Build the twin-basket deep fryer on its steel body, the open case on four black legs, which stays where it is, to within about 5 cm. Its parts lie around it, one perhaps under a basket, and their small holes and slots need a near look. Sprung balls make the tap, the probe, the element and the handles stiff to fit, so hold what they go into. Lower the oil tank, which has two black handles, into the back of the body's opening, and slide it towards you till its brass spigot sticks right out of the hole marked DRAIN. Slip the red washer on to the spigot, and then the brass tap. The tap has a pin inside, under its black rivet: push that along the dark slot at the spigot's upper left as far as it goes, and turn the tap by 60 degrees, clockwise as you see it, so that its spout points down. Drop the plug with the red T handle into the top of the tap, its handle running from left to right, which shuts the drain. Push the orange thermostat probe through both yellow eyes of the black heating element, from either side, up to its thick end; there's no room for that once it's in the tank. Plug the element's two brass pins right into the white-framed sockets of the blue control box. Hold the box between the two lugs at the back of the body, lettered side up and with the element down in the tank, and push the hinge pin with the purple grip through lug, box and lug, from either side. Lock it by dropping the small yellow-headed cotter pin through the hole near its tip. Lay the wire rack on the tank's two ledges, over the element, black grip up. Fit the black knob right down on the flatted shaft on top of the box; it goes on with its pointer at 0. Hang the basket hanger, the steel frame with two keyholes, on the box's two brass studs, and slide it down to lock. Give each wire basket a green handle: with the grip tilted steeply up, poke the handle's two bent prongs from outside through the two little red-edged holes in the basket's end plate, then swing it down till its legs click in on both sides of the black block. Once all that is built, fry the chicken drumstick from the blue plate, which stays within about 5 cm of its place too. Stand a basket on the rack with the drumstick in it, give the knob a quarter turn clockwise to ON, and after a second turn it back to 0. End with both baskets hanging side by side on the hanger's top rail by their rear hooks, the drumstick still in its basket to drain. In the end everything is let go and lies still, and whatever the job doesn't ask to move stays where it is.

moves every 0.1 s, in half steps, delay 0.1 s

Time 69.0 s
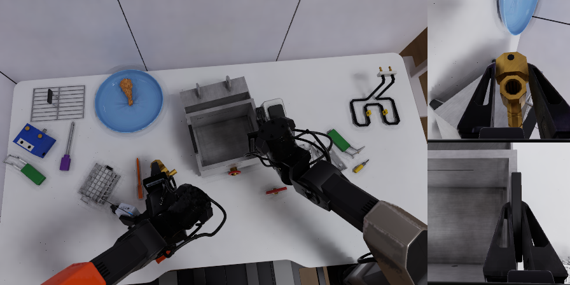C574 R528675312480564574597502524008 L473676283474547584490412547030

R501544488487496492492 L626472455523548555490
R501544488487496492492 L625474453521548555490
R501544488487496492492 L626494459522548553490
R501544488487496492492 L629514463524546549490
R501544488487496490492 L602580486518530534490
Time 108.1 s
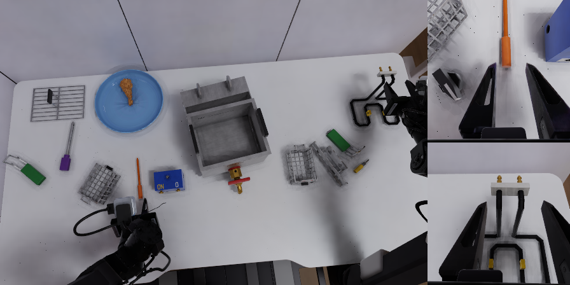C574 R618681341496539592600500505051 L452703268490567573599499514027

R497528528 L492532519
R497522526 L492526517
R498516518 L495518511
R499512512 L497512508
R499510506 L498508504
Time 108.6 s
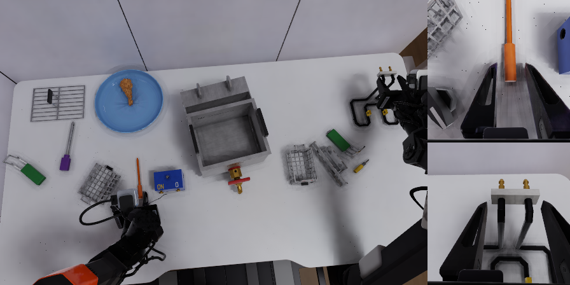C574 R618685346495539592600500505051 L451708272489567573599500515026

R500506504 L498504500
R500504500500500500460 L498502498500500500474
R500502500500500500460 L498502500500500500474
R500502500498500500463 L500500500500500500487
R500502500498500500468 L500500500500498500491
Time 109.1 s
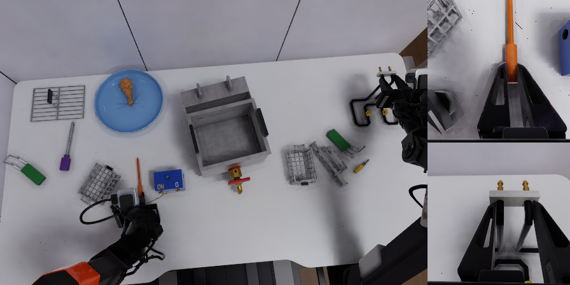C574 R618685347495539592600500505033 L451708272489567573599500515010

R500502500500500500468 L500500500500500500491
R500502500500500500468 L500502498500500500491
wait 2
R502482498 L502480500
R504462497 L504460500
R502448498 L504448502
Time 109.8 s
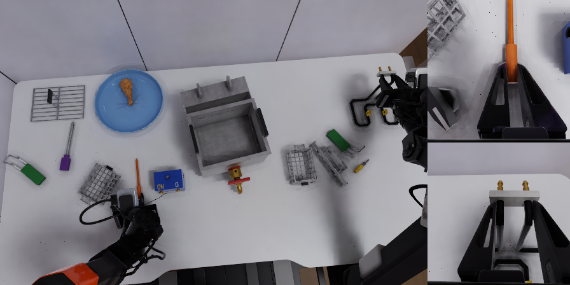C574 R618685346495542591600501505033 L450707271488569571599502515010

R502436500506498499490 L507440507507500495491
R502448502508498497490 L503460506506500497491
R504470500 L503480506
R504488499 L502494502
R504490500 L502496502
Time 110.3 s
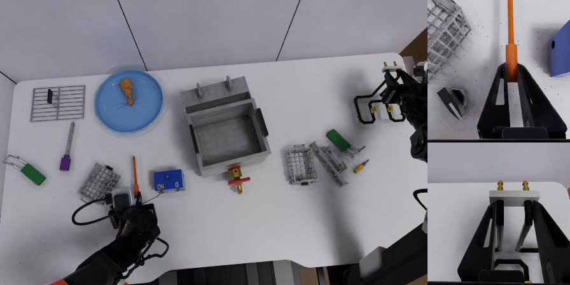C574 R618678347494541591600501506033 L450700272489568573599500515010

R502490500 L502496502
R502490500 L502496502
R502492500 L502496502
R502494500 L502496502
R500494500
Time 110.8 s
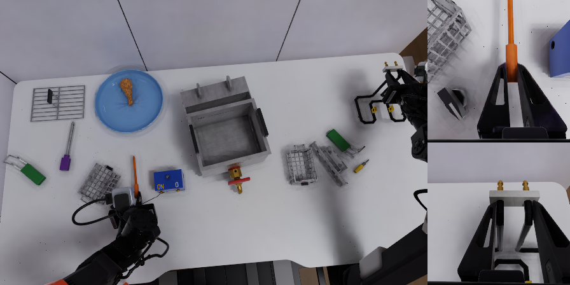C574 R618677346495540591600500506033 L450700272489567573599500515010

hold
hold
hold
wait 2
R493444475
R486388450
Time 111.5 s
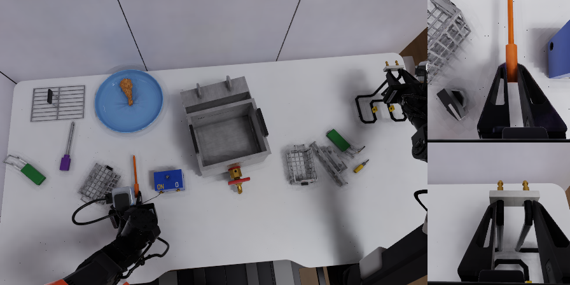C574 R617676345494542590600501506033 L450699272489567573599500515010

R441360455506490499490
R397364469510478497490
R355410482506468499490
R342442493504464499490
R336458488502462500490
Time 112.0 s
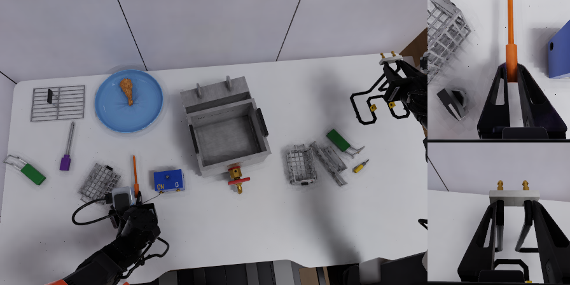C574 R594651339479538590597500523033 L450699272489567573599500515010

R337462482502462500490
R338460470502462500490
R342460460502462500490
R345460447502462502490
R349458437502462502490
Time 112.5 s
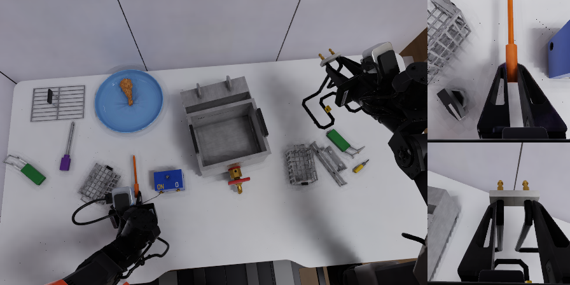C574 R557642332452537579585500552033 L450699272489567573599500515010

R354458424502462502490
R359456416504462502490
R369456405502462502490 L529444490497510488491
R374456396502462502490 L559386481497520473491
R383456387502462502490 L576340485504524464491
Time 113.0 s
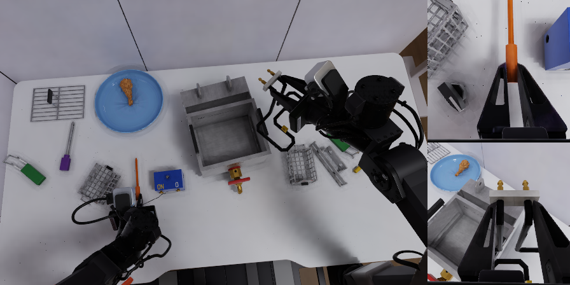C574 R525632312429535561565500576033 L455691269498571571599494509010

R390456380502460502490 L575338483504524464491
R394506409502466502490 L581350478500526464491
R394556441500472502490 L590356475499528460491
R424594479494484497490 L615424466498538449491
R453606506493494495490 L634488458497546441491
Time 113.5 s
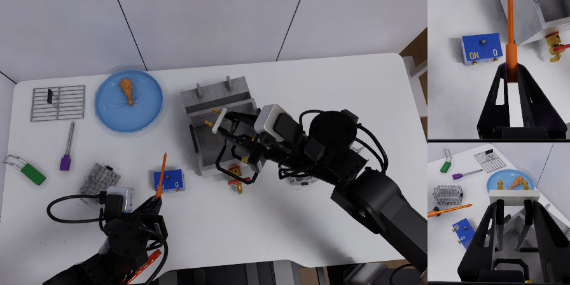C574 R501633294415530542544499590033 L479656264542562567589457484010

R478578513495500495490 L606546459493538459491
R489554507 L576560469493526473491
R494522503 L547548480496516485491
R498512500 L528536487497512494491
R498508500 L513518494497506496491
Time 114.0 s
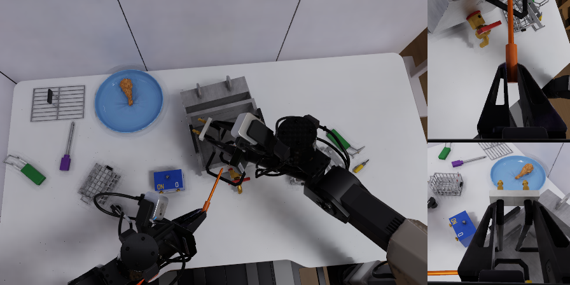C574 R498644296415533541544500590033 L497664257570549552569436467010

R498506500 L502510498
R498506500 L500508500
R498506500 L500508500
R500504500 L500508500
L500508500
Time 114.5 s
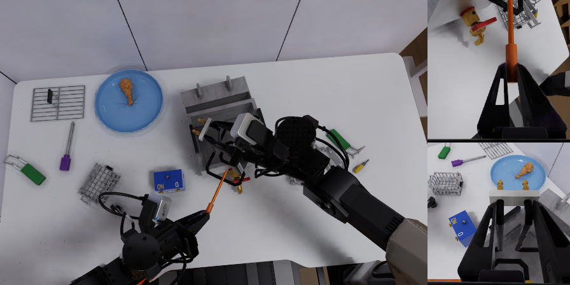C574 R498645296415533541544500590033 L498665256571549551569435467010

L500506500
hold
hold
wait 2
L503502506
L510506515499500496491
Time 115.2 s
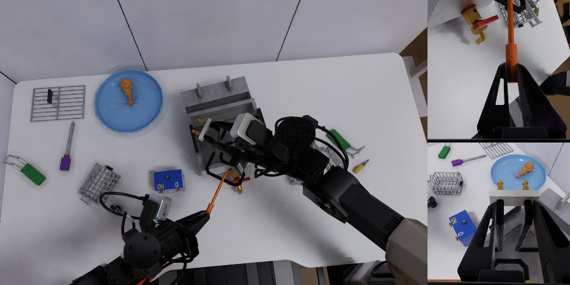C574 R498645296415534541544500590033 L498666257571549551569435467010

L508504513
L501504506
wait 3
L504498502
L507496507
L509494509
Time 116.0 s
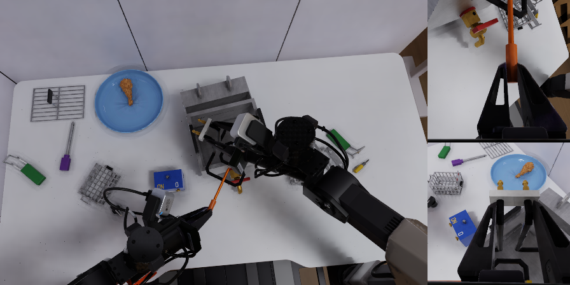C574 R498645296415534541544500590033 L499667259571549550568434468010

L507496511
L507496511
L505498511
L505498509
L505496511
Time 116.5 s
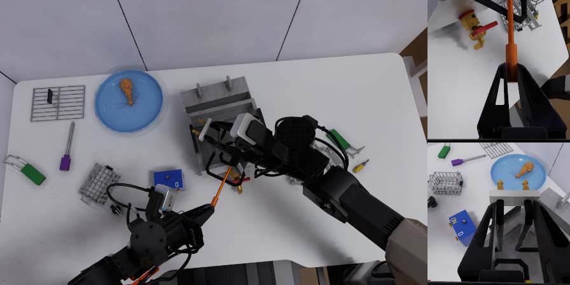C574 R498645296416534541544500590033 L500667260571549550568434468010

L503498508
L501498506
hold
hold
hold
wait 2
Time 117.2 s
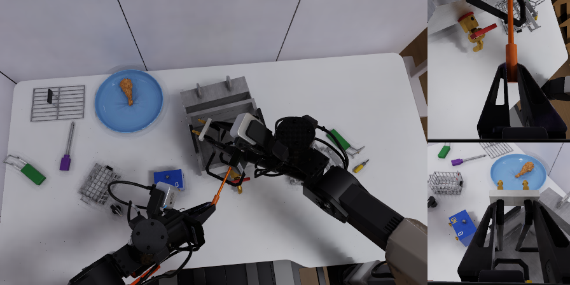C574 R498645296416534542544500590033 L501666261572549550568434468010

hold
L508500517502502500491
L516500534
L519502543502500498491
L519502543
L511500526
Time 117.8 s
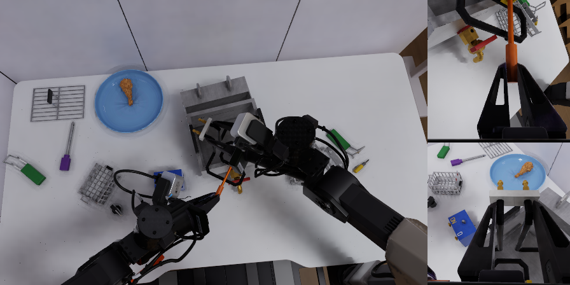C574 R498645296416534542544500590033 L504667268572548550567434466010

L505500511
hold
hold
L503500506502500500491
L505500511
L505500511
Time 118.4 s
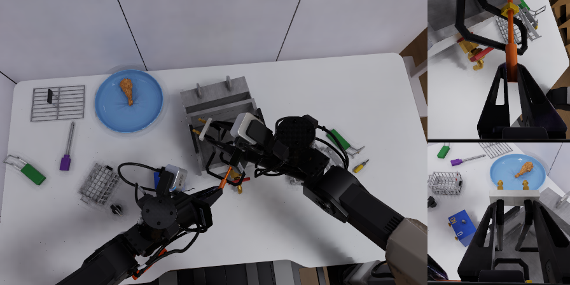C574 R498645296416534542544500590033 L505667270572548550567434466010

L505500509
L503500508
L503500508
L503500508
L505500509
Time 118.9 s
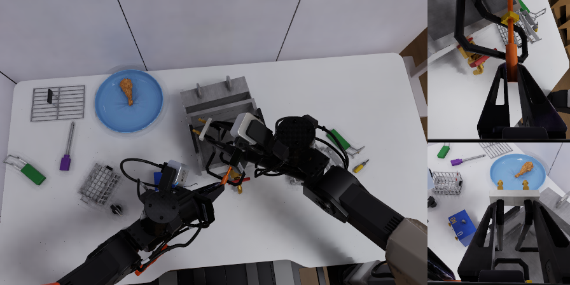C574 R498645296416534542544500590033 L506667272572548550567434466010

L503500506
hold
hold
hold
L494498483502498500514
L486500466502498500508
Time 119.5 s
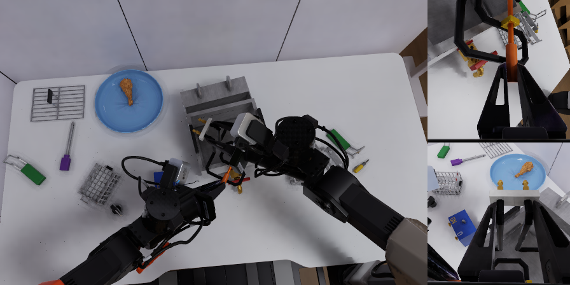C574 R498645296416534542544500590033 L506667273572548551567434466011

L484498454
L486502450
L492502467498504498482
L498502482498504498482
L501502490498502500494
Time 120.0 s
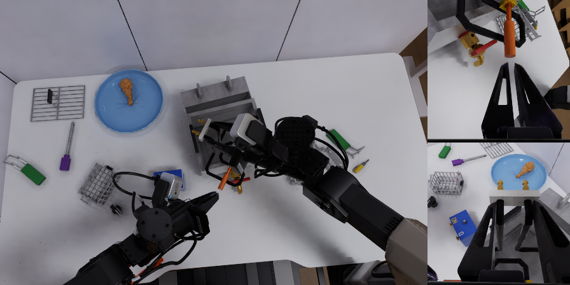C574 R498645296415534541544500590033 L503666266572546552567434466000

L501504492
L501502492
L501502492
L506502503
L508502515
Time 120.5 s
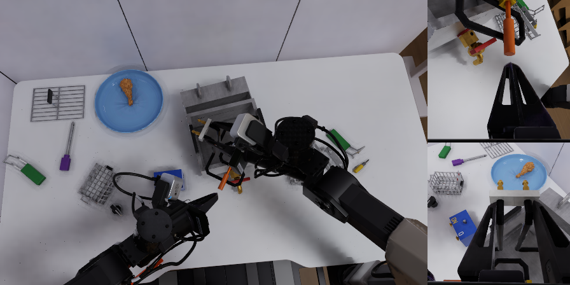C574 R498645296415534541544500590033 L503666266572546552567434466000

L511502522
L511502526
L509500525
L509500527
L509500527
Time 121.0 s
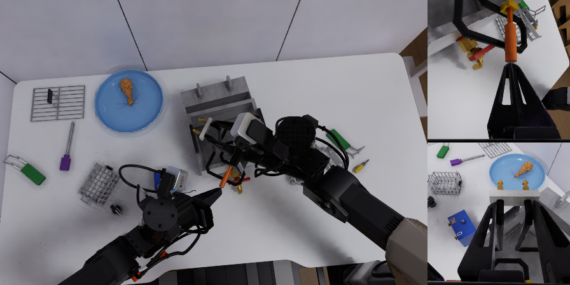C574 R498645296416534542545500589033 L506667270572548550567434466000

L511498528
L511498528
L511498528
L506498519
R497500496 L502496514
